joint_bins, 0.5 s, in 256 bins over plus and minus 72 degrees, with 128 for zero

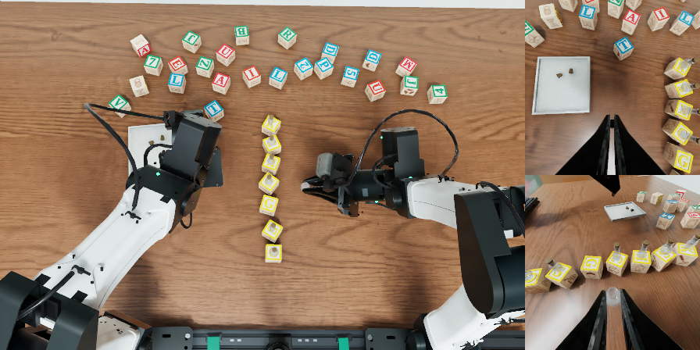R joints 9 103 37 7 -61 -55, 290 -60 62, 12 90 -43, 99 -13 -1, 17. L joints -24 83 45 -20 -12 -24, 331 150 100, 56 -1 -83, 6 -100 6, 7. Camera 20 42 877, 34 -1 -94, 0 -100 2

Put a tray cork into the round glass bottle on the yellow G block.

136 130 131 126 127 126 35 144 116 105 158 183 189 9
